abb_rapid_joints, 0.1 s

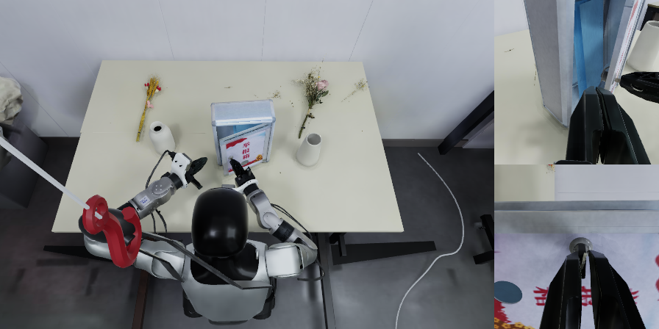R joints -29 -28 39 -25 -63 24 15, 340 -9 136, 87 50 -1, 2 -2 100, 4. L joints -51 89 -50 -30 -84 -4 3, 323 80 183, 72 -66 -18, -67 -74 1, 0. Camera -137 -42 1019, 47 -1 -88, 0 -100 1
T_ROB_R: MoveAbsJ [-28.6,-28.0,38.6,-24.5,-62.7,23.6,14.7], vmax, fine, tool0;
T_ROB_R: g_MoveTo 4.5;
T_ROB_L: MoveAbsJ [-50.7,88.6,-49.5,-30.4,-83.6,-3.7,3.1], vmax, fine, tool0;
T_ROB_L: g_MoveTo 0.0;

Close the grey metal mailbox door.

T_ROB_R: MoveAbsJ [-33.9,-14.5,44.7,-16.1,-78.5,37.8,21.8], vmax, fine, tool0;
T_ROB_R: g_MoveTo 0.0;
